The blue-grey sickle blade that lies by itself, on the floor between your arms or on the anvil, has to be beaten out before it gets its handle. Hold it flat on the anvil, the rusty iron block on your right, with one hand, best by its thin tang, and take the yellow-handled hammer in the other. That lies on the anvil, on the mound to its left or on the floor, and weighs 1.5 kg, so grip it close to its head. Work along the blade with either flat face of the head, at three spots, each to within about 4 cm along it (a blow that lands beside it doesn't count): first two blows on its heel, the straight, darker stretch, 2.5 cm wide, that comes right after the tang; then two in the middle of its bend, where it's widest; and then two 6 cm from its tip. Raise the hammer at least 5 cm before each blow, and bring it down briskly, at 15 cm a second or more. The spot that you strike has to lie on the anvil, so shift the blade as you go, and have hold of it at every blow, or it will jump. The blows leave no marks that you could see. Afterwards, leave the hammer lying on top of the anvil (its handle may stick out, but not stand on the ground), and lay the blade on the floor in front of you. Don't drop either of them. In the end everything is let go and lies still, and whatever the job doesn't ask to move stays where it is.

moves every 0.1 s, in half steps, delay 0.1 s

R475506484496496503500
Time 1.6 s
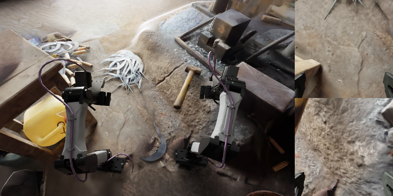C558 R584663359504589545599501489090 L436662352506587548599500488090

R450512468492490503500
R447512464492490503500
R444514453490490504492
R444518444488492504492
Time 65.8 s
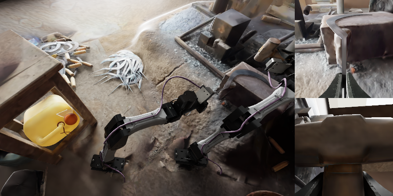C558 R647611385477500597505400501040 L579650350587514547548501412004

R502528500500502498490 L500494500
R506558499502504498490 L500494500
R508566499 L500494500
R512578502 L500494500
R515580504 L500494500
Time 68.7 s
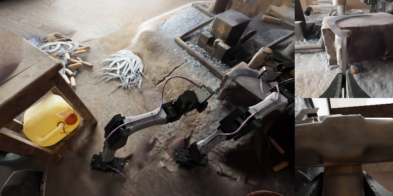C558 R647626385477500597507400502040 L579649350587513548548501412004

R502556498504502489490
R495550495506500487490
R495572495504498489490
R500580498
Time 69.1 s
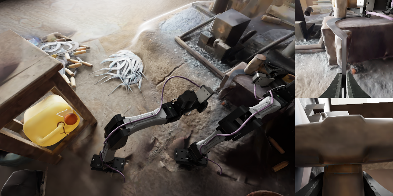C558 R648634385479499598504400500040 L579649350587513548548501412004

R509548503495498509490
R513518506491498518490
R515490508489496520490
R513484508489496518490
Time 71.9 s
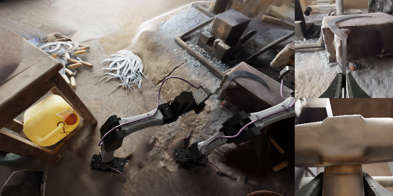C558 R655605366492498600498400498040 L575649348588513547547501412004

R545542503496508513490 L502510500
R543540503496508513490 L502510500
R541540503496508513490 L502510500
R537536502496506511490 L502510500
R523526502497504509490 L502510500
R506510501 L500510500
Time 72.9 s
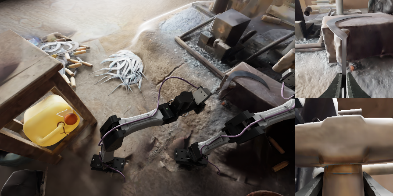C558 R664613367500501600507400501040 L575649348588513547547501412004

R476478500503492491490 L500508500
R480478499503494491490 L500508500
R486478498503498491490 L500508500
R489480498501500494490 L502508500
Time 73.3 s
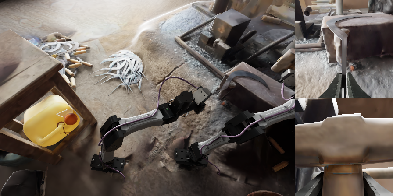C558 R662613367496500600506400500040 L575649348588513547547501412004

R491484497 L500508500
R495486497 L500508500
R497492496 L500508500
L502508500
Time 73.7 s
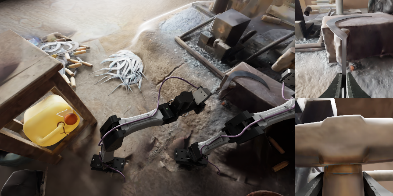C558 R661611367495499600502400500040 L575649347588513546547501412004

L502506500
L500508500
L500506500
R498496500 L500506500
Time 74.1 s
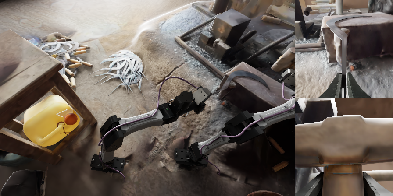C558 R661611367495500600504400500040 L575649347588513546547501412004

R498494500 L500506500
R498494498 L500506500
R498494498 L500506500
R498496498 L500506500
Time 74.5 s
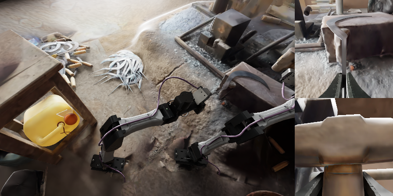C558 R661611367496500600504400500040 L575649347588513546547501412004

L500506500
L500506500
L500504500
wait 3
R499500504
R495498505502500498490 L500504502
R495528505 L500504502500500502497
R496558503
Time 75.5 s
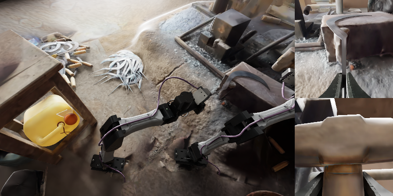C558 R661610366496500600504400500040 L575649347588514546547501412004

R499568504
R507584507
R513592508
R511604506
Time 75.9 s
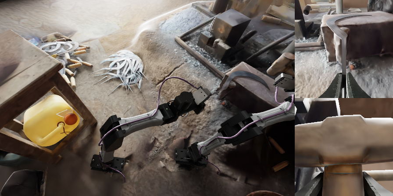C558 R659619366497500600502400500040 L575649347588514546547501412004

R507582505
R503578504
R498574502503500493490
R496584503503500493490
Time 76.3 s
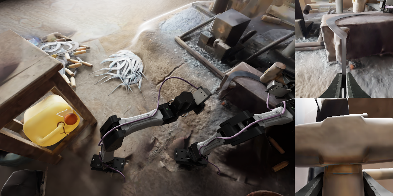C558 R660633366497500600504400500040 L575650347588514546547501411004

R496578503
R503548506497498509490
R510520509493496519490
R511492508491496522490
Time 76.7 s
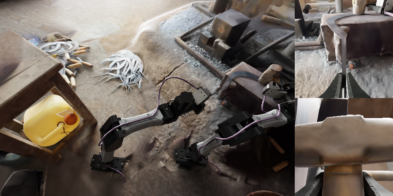C558 R659633365498496600493400496040 L575650347588515546546501411004

R511484508493496519490
R516462510496500513490
R520460509496500513490
R524458510495502517490
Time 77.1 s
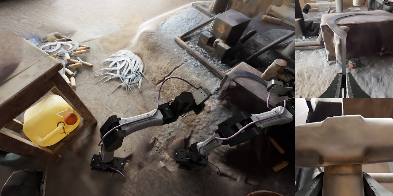C558 R657623365496497600494400497040 L575650347588515546546501411004

R528480512495502519490
R535488515494502523490
R545498517492502528490
R554512520491504532490
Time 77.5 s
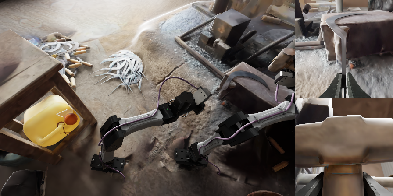C558 R653608364494496600488401495040 L575650347588515546546501411004

R558566519491506532490
R556620519491508532490
R560628519491508534490
R554612518492508528490
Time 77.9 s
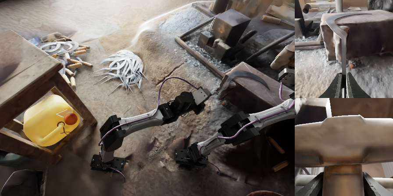C558 R654608365493497600493400497040 L575650347588515546546501411004

R540592512496508515490
R530598509499506506490
R526620510499506508490
R522602509499504508490
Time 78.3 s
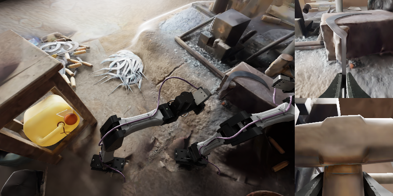C558 R658621366494499600500400499040 L575650347588515546546501411004

R517590507501504504490 L500496500
R511580504 L500496500
R507592503 L500496500
R505582503 L500496500
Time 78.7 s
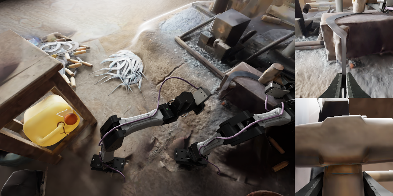C558 R660633366496499600502400499040 L575650347588515546546501411004

R509548505498502511490 L500496500
R513520508493500519490 L500496500
R515492508492500524490 L500496500
R515484508493500521490 L500496500
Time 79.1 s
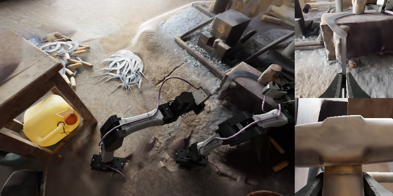C558 R658632366496497600495400497040 L575650347587515546546501411004

R515460508496502513490 L500496500
R518458509496502513490 L500496500
R520462509495502517490 L500496500
R524476510495502517490 L500496500
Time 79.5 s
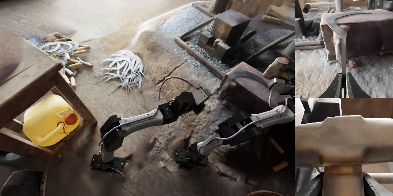C558 R656620365495497600494400497040 L575650347587515546546501411004

R533500513493502519490 L500496500
R543524517492502526490 L500496500
R554540520492504528490 L500496500
R558548519493506530490 L500496500
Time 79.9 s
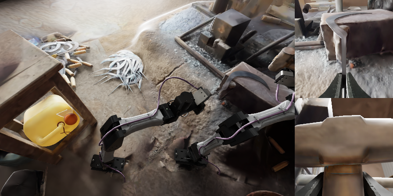C558 R653607364493496600489401496040 L575650347587515546546501411004

R558552519493506530490 L500496500
R556546519492506528490 L500496500
R554540518494506525490 L500496500
R549536516494506523490 L500496500
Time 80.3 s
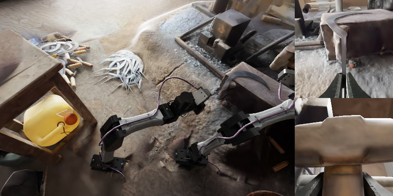C558 R654606365493497600492400497040 L575650347587515546546501411004

R549542516493506521490 L500496500
R549546516493506521490 L500496500
R554552518493506521490 L500496500
R556558519494506523490 L500496500
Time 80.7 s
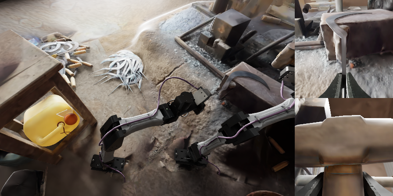C558 R653602364493497600492400497040 L575650347587515546546501411004

R556560519493506521490 L500496500
R556560519495506521490 L500496500
R554558518495506521490 L500496500
R554558518495506519490 L500496500
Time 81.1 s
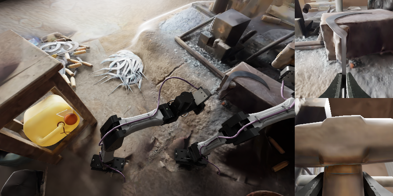C558 R654603364493498600494400497040 L575650347587515546546501411004

R551554516495506519490 L500496500
R541544514496506515490 L500496500
R524526508498506511490 L500496500
R502504502 L500496500
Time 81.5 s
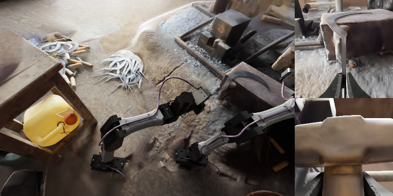C558 R660609367496499600500400499040 L576651347587515546546501411004

R483490497 L500496500
R475486498501492496490 L498496500
R473486498501492494490 L498496500
R475486498501492494490
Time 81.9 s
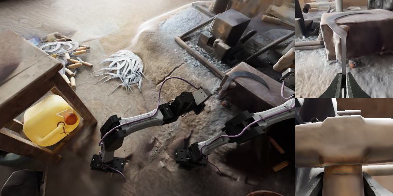C558 R663612367500500600505400500040 L576651347587515546546501411004

R479486495501494494490 L500496500
R483484495501496494490 L500496500
R487484494503498493490 L498496500
R491484495503500493490
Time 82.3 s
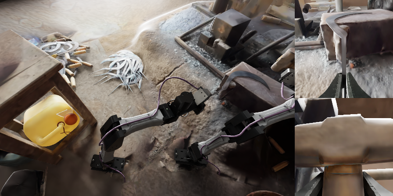C558 R662612367496500600505400500040 L576651347587515546546501411004

R493484495
R495488497
R499492496
hold
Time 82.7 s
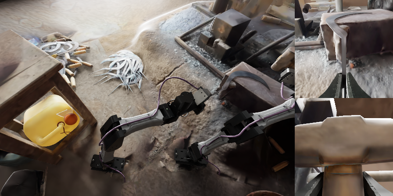C558 R660610367495499600501400499040 L576651347587515546546501411004

R506504499
R508506501
R508506501
R508506501
R508506501
R508506501
R506506501
R506506501
R501496506498506512490 L482476489501498496497
R495484509498508523490 L462454478502496489497
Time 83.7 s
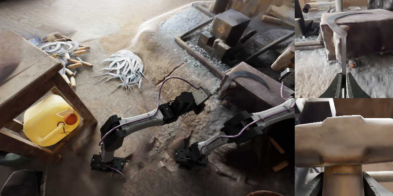C558 R660610367496499600501400499040 L576651347587515546546501411004

R495482509498508523490 L460454478502496489497
R484468511500508522490 L443444471501490484497
R471454511501508520490 L433436464498484478497
R463446510504506522490 L424434458498480476497
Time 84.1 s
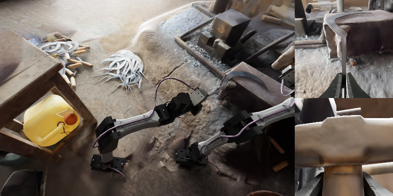C558 R662611368502501600516401501040 L570649345587516548548501412004

R456438505504506522490 L418434459495476470497
R450428502505504519490 L411440464493470467497
R445422499507504515490 L408452469491466467497
R441420498506502513490 L409472474487464470497
